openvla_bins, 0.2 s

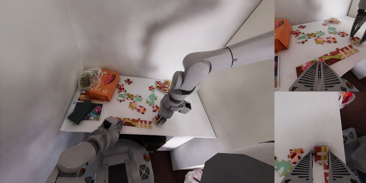R 133 167 667, -13 60 79, -15 78 -61, 51. L -95 176 627, 28 -10 96, 86 47 -20, 5. Base. Head -14 52. Camera 625, 15 -62 -77

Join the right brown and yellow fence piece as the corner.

116 142 118 126 114 115 102 128 128 128 128 128 128 13 128 128 128 128 128
